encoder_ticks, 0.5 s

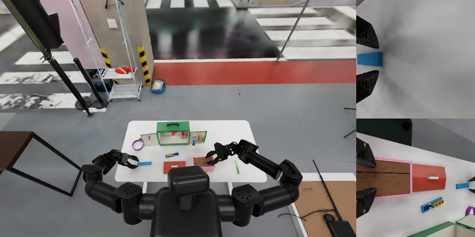R joints -65 -71 85 -109 -35 11 50, 375 -169 124, -4 67 -74, 100 5 -1, 36. L joints -57 66 -97 -54 -140 34 59, 385 386 14, 5 -64 -76, 100 7 0, 40. Camera -114 14 1263, 62 3 -79, 2 -100 -2
1313,1235,3017,806,1646,2179,2614,36,1400,2796,948,1435,450,2431,2719,40

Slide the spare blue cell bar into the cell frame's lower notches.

1300,1209,3008,798,1638,2172,2637,36,1399,2798,947,1433,449,2430,2718,39
